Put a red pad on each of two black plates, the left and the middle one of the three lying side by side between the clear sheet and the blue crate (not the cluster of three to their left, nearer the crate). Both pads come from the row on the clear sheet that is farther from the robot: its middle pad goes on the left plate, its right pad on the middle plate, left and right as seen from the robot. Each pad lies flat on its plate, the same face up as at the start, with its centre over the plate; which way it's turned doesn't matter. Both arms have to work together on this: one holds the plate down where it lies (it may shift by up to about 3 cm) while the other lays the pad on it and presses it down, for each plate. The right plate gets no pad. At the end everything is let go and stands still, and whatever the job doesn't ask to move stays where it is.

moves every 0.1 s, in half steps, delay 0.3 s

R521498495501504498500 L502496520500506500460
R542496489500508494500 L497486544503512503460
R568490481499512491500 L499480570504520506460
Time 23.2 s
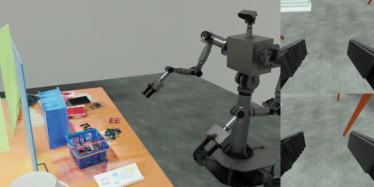C521 R510710802430566474467501594072e630674847 L595725606430567475467500594072e716676648 E500532

R589486476500518489500 L500476591504528508464e539488467
R608486470501520485500 L500474608504534508485e539484454
R620482466499522485500e559500472 L504472616502536505500
R623480465499522485500e551500482 L501468619504536508500
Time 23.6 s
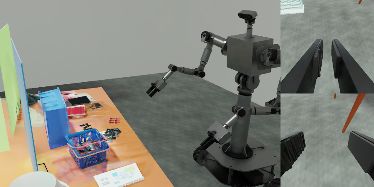C521 R520708800431569480475502597072e636674842 L595722617426566485479498598008e720675646 E500532

R616480465501520485500 L499468616506536508500
R620480466501522485500 L501468619506538506500e499486460
R620480466499522485500e545490467 L500466621504538508500
R621480464499522485500e513498492 L501466619504536508500
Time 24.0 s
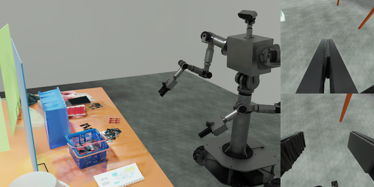C521 R545704794437577492492504600072e648674834 L595716642422562507506495600000e725672638 E500532

R618476467500522487500 L500466621506536508500
R615476468500522487500 L498464620506538508500
R618478467501520485500e472502484 L500464621506538508500
R614476466500520487500e461500478 L500462621506536508500
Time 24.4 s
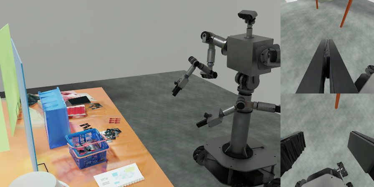C521 R569701788445584501508504600072e657673828 L595711664424559528530494595000e724670631 E500532

R607476468500520489500 L500462621504536508500
R590480472500516489500 L498462620504538508500
R574482477501514492500e460492469 L497462622506538508500e412482486
R550488484501510496500e465494479 L499462618506536508500
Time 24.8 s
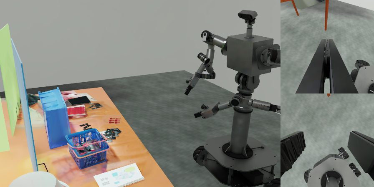C521 R594697781456589509525502597072e653672824 L596705689432553551556493583000e714668625 E500532

R532492488499506497500 L499462616504536508500
R517496495 L499466599504530508500
R506500500e468500499 L499470582504524506500
Re455500501 L500480559503518503500
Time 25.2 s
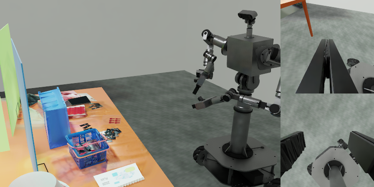C521 R611693777463592514535500594072e646671818 L596697717448548571579495561000e695664623 E500532

R496498501 L499482540503512503500
L501488522504506501500
Re490500499 L500492511
Re485500499 L500494506
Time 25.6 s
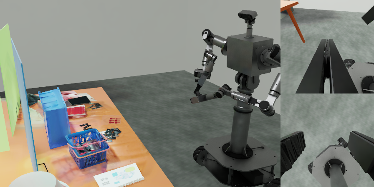C521 R612693776464592514536500593072e642671818 L596693730459545579588497547000e683661625 E500532

L500494506
L502494507
L502494507
L501496504
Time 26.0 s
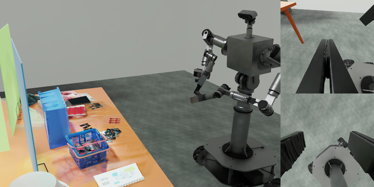C521 R612693776464592514536500593072e641670817 L596693732460545580589497546000e681660625 E500532

hold
hold
B505498503
B509497504
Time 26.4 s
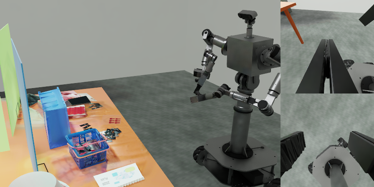C521 R612693776464592514537500593072e640670817 L596693732460544580589497546000e681660626 E500532

B514495505
B517494506
B518494506
B518493507
B518493507
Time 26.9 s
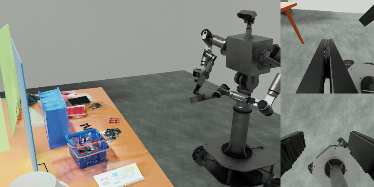C521 R610693775464592514536500593072e638670817 L594693731460544580589497546000e680660625 E500532

B518493507
B518493507
B518494507
B518494507
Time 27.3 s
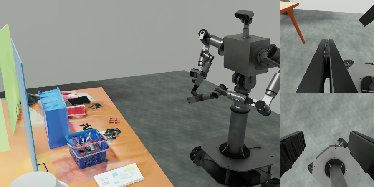C521 R606693774464592513535500594072e633670816 L590693730459544580588497547000e677660625 E500532

B518494506
B518493506
B518493507
B518493507
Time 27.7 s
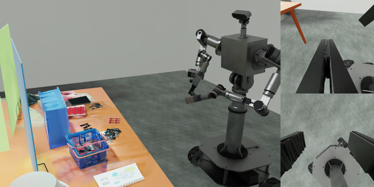C521 R600693772463592513534500594072e627670815 L585693728458544579587497549000e674660624 E500532

B518493507
B518493507
B518493506
B517493506
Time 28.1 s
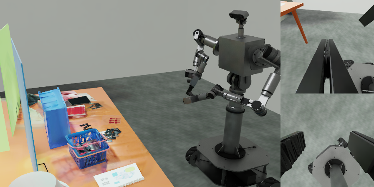C521 R595693771463592512532500595072e621670813 L581693726457544578587497550000e671660624 E500532

B517494507
B517494507
B518494507
B518493507
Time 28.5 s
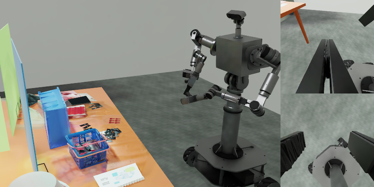C521 R590693769463592512531500595072e616670812 L577693725456544578586497551000e668660623 E500532

B518493506
B518493506
B518493506
B518493507
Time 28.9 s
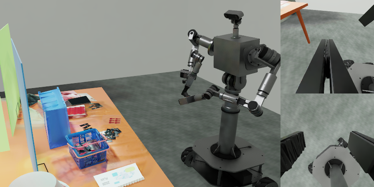C521 R586693768463592511530500595072e610670811 L572693723454544577585497552000e665660623 E500532

B518493507
B518493507
B518494507
B518494507
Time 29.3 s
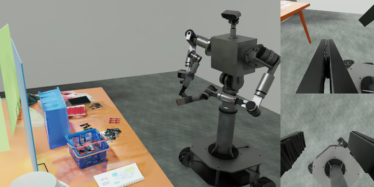C521 R581693766463592511529500596072e606670810 L569693721454544577585497553000e662660622 E500532

B518494506
B518493506
B518493507
B518493507
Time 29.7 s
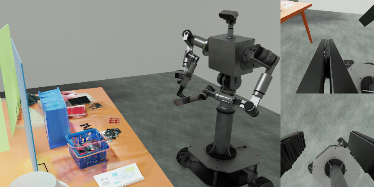C521 R576693764463592510527500596072e599670808 L564693719453544576584497554000e659660621 E500532

B518493507
B517493507
B517493506
B517493506
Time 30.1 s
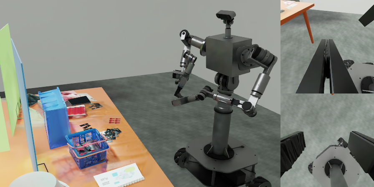C521 R571693762463592510526500596072e594670807 L559693717452544575583497555000e656660620 E500532

B518493507
B518494507
B518494507
B518494507
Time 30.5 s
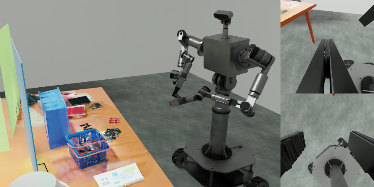C521 R566693761462592509525500597072e589670805 L555693715451544575583497556000e653660620 E500532

B518493507
B518493506
B518493506
B518493506
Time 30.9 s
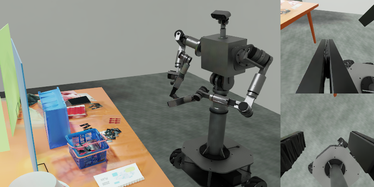C521 R561693758462592509524500597072e583670803 L551693713450544574582497557000e650660619 E500532

B518493507
B517493507
B517493507
B517493507
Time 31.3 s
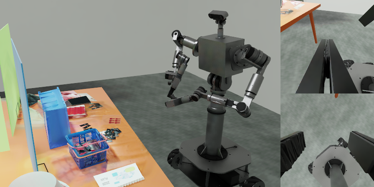C521 R557693757462592508523500597072e578670802 L547693711449544574581497558000e647660618 E500532

B518493506
B518493506
B518494507
B518494507
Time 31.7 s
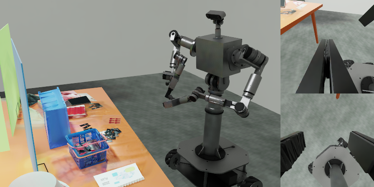C521 R552693755462592508521500598072e573670800 L543693709448544573580497560000e644660617 E500532

B518494507
B518493507
B518493506
B518493506
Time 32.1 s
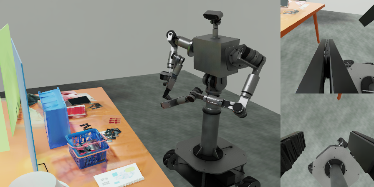C521 R548693753462592507520500598072e568670798 L539693707447544572580497560000e641660616 E500532

B518493507
B517493507
B517493507
B517493507
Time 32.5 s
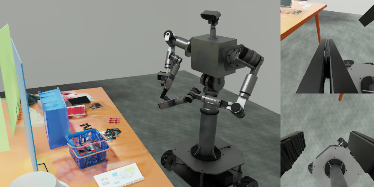C521 R542693750462592507519500598072e562670796 L534693704446544571579497562000e638660615 E500532

B518493506
B518493506
B518493507
B518493507
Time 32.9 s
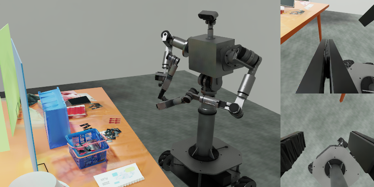C521 R538693748462592506517500598072e557670794 L531693702445544571578497563000e635660614 E500532

B518494507
B518494507
B518494506
B517493506
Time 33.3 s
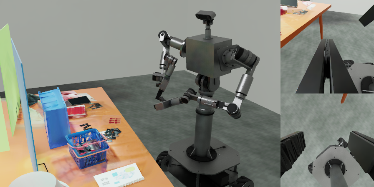C521 R533693746462592506516500599072e552670792 L526693699444544570577497564000e632660613 E500532

B517493507
B517493507
B518493507
B518493507
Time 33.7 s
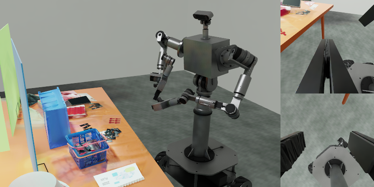C521 R529693743462592505515500599072e546670789 L522693697443544569576497565000e629660612 E500532

B518493506
B518493506
B517493507
B517493507
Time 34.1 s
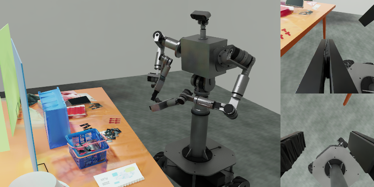C521 R524693741462592505514500599072e541670787 L519693694442544569575497566000e627660611 E500532

B517493507
B518493507
B518493506
B518494506
